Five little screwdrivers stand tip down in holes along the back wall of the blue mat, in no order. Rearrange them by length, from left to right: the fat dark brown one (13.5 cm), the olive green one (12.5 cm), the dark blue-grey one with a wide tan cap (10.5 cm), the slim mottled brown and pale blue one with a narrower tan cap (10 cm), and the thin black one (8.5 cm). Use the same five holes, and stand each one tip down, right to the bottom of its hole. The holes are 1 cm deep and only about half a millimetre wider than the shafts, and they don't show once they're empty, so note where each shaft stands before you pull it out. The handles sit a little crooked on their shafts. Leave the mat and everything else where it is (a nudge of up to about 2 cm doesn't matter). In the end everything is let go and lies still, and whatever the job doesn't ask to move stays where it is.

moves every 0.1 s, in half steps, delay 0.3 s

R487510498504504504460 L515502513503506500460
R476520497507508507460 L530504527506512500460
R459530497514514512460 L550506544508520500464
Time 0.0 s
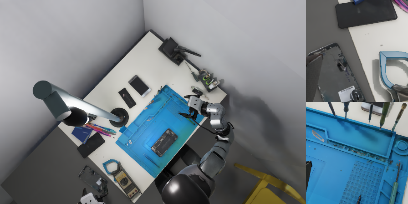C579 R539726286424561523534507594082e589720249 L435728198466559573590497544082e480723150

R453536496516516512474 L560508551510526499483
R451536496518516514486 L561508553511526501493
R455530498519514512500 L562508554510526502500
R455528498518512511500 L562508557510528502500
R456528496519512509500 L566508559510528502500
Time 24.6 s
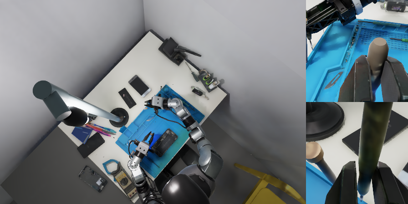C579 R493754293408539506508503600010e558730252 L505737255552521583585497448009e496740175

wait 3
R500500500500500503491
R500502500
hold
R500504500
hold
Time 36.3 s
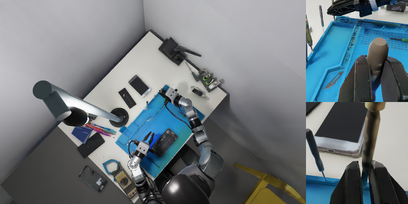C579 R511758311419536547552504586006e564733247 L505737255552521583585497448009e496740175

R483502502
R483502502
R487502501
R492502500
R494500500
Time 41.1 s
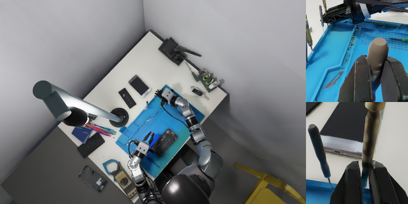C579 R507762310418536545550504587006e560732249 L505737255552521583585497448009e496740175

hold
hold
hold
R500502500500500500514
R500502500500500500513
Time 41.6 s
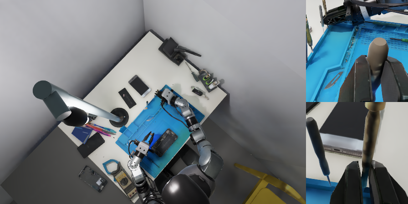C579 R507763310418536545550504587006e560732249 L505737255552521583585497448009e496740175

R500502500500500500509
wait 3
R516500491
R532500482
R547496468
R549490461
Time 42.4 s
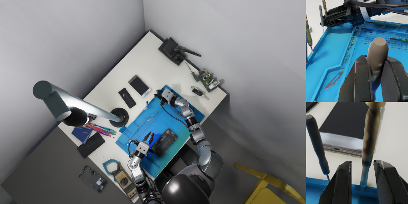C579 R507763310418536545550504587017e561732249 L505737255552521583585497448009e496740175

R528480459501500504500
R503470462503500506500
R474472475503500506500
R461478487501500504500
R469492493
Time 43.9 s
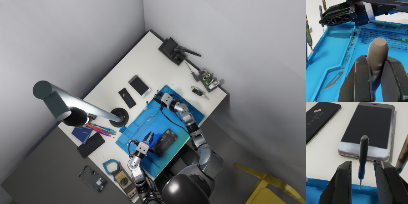C579 R505758304418533546550505586017e562735243 L505737255552521583585497448009e496740175

R491504502
R496504501
hold
hold
hold
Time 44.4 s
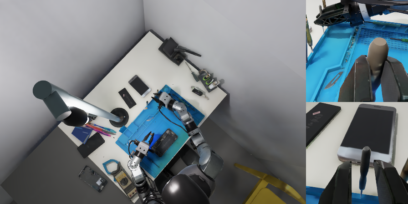C579 R503758305418533546550505586017e560735244 L505737255552521583585497448009e496740175

hold
R499500499500500500483
R499500499500500500483
R500500497501500501495
hold
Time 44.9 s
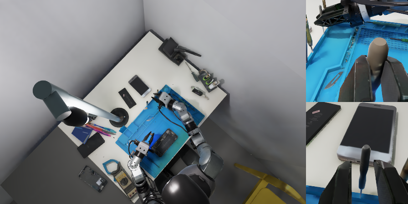C579 R503758305418534546550505586011e560735244 L505737255552521583585497448009e496740175

hold
hold
hold
hold
R500498500
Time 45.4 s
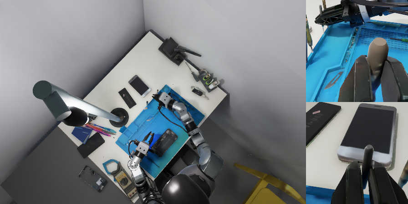C579 R502758305418533546550504587005e560735244 L505737255552521583585497448009e496740175

R500496500
R500492500
R500488500
R501486499
R503482500
R501484501
R501488501
R503494500
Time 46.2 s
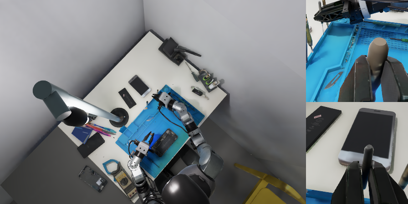C579 R502756305418532546550503586005e560735244 L505737255552521583585497448009e496740175

R501496501
hold
hold
hold
hold
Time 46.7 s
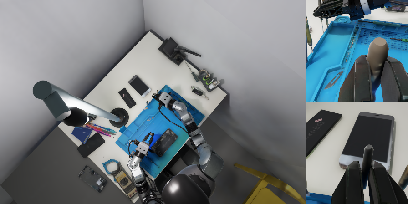C579 R502754305418533546550503586005e560735244 L505737255552521583585497448009e496740175

hold
R516498491
R531494483
R549488491
R554486503
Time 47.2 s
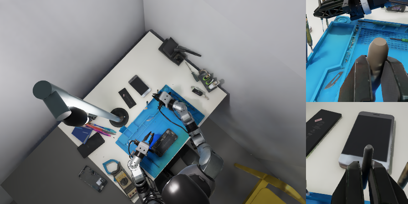C579 R503754305418533546550504586005e561735244 L505737255552521583585497448009e496740175

R550492525
R539496537
R527502532
R509504527
R496502525
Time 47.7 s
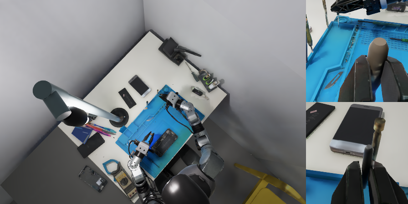C579 R513753306418533546550504587005e567735243 L505737255552521583585497448009e496740175

R492502526
R496504522
R498504518
R498504515
R496502514
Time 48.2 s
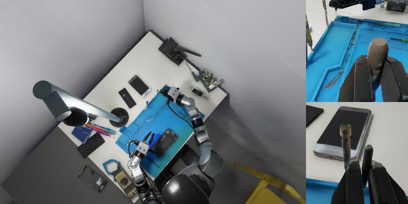C579 R513754311417533546550505586005e565732248 L505737255552521583585497448009e496740175

R494500514
R494500514
R495502510
R498502507
hold
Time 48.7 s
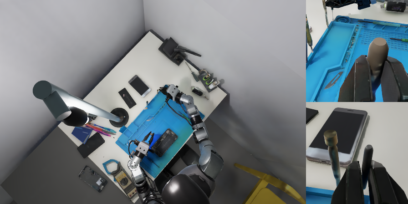C579 R512754315418533546550505586005e563731251 L505737255552521583585497448009e496740175

hold
hold
R499496501
hold
hold
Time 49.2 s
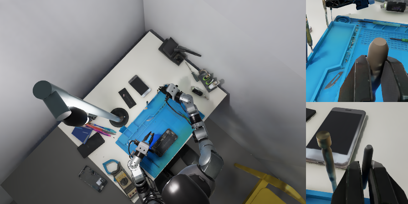C579 R512755315418533546550505586005e563730252 L505737255552521583585497448009e496740175

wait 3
R500500500
hold
R500504500
R500506500
R501508499
R501506499
R501506499
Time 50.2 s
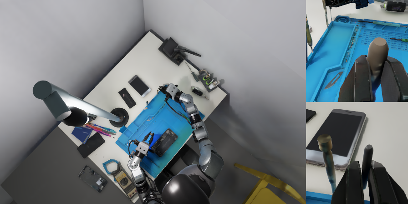C579 R512754316418533546550504587005e562730252 L505737255552521583585497448009e496740175

R501508499
R501508499
R501506499
R500504500
R500504500
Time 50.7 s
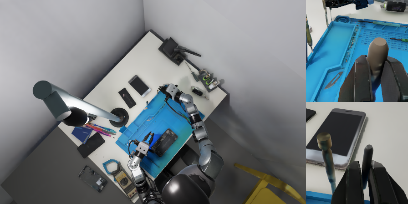C579 R512755316418533546550504587005e562730252 L505737255552521583585497448009e496740175

R501504499
hold
hold
hold
R501502499
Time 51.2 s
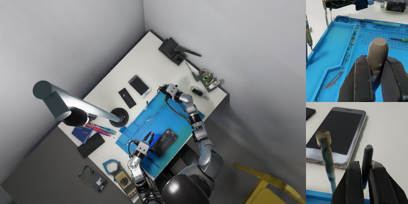C579 R512755316418533546550504587005e562730252 L505737255552521583585497448009e496740175

R501504499
R501504499
R500504500
R500506500
R501506499
R500502500
R499502501
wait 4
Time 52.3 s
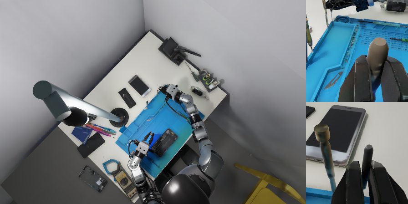C579 R512756316418533546550504586005e562730252 L505737255552521583585497448009e496740175

R500504500
R500508500
R500510500
R500510500
R500510500
R500508500
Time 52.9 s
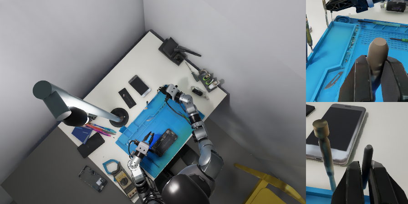C579 R512757316418533546550504587005e562730252 L505737255552521583585497448009e496740175

R500504500
hold
hold
hold
R500502500500500500515
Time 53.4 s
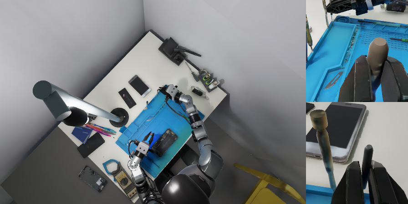C579 R512758316417533546550504587005e562729252 L505737255552521583585497448009e496740175

R500502500500500500515
R500500500500500500510
R497496500
hold
hold
R516500491
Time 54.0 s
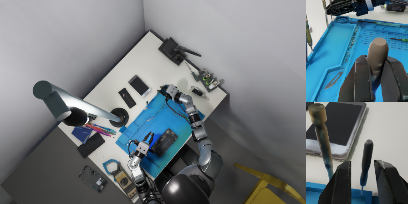C579 R512759315418533546550504587017e562730252 L505737255552521583585497448009e496740175

R534500480
R554498467
R561494461
R541490474
R517488474
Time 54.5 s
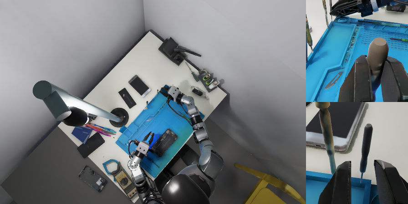C579 R516760313418534546550504587017e564731250 L505737255552521583585497448009e496740175

R506494465
R487500450503500503500
R464498446504500504500
R465498459
R464502457504500502500
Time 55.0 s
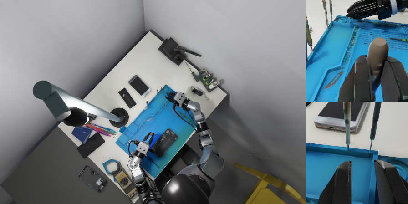C579 R522759305417532546550504586017e571735241 L505737255552521583585497448009e496740175

R456504451504500502500
R445506439503500503500
R464502460
R465504459503500500500
R459506451503500500500
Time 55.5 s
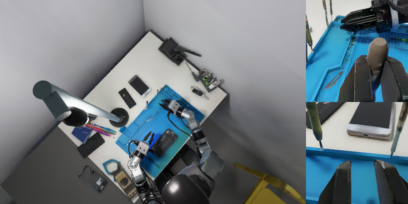C579 R512759294416527547550505586017e568738232 L505737255552521583585497448009e496740175

R457508450
R452502468504498502500
R468502483e490500498 Le499500501
R462506485
R471508486
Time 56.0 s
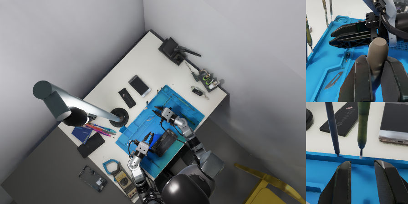C579 R503759286416525549551504586017e564739225 L505737255552521583585497448009e496740175

R466508495
R470508503
R471508504
R477508502
R480508502
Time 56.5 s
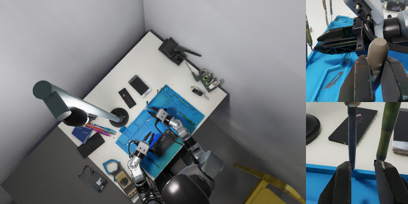C579 R497758285416523549551503586017e561739226 L505737255552521583585497448009e496740175

R489506499
R489506499
R487504501
R486506502
R486506502
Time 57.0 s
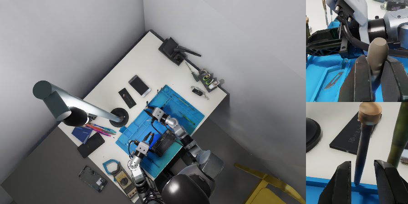C579 R492759287416524549551504586017e558739229 L505737255552521583585497448009e496740175

R490506501
R493504498
R496504496
R497502494
R497502494
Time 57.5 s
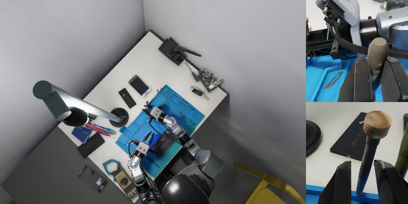C579 R489759288416524548550504586017e556739231 L505737255552521583585497448009e496740175

R497502494
R499502496
hold
R499502499501500501482
R499502499500500500482
R501502501500502500493
R503504500499500499493
R499504501499500490493
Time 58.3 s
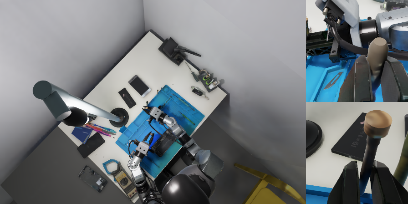C579 R489759288415524548550504587008e556739231 L505737255552521583585497448009e496740175

R496504501500502482493
R494504503500502476493
R494504503498502474493
R496500501500500482493
R500498500500500492493
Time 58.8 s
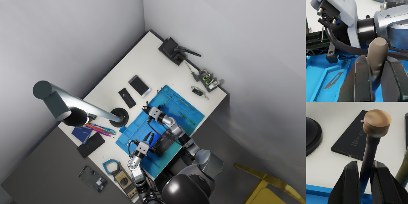C579 R488759288417528548550501586008e555738231 L505737255552521583585497448009e496740175

R501492501
R501488501
R501482501
R499476501
R499474501
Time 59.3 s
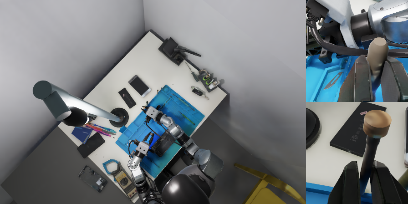C579 R488759288420537548551497586008e554738232 L505737255552521583585497448009e496740175

R499480501
R497484503
R497488503
R496490501
R494490500
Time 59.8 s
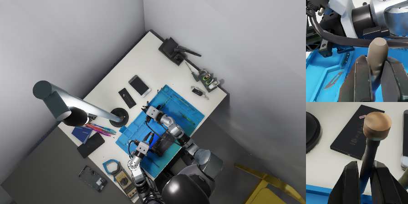C579 R488756288421537548551497586008e554738232 L505737255552521583585497448009e496740175

R494490500
R494492500
R496494498
R497496500
hold
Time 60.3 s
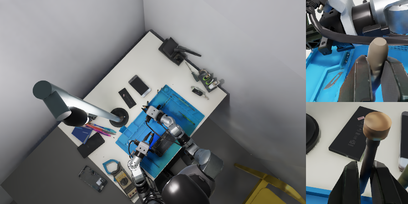C579 R488755288421537549551496586008e554738233 L505737255552521583585497448009e496740175

hold
hold
hold
R516498491
R534496480
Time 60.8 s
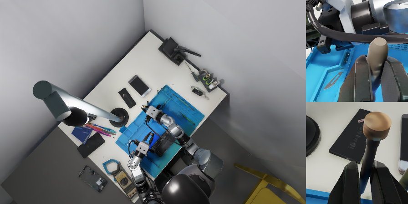C579 R488755288420536549551496586008e554738232 L505737255552521583585497448009e496740175

R548494484
R550494490499498499493
R551494518496494498493
R554498545493492498493
R552502561492492500493
R543508556490494501493
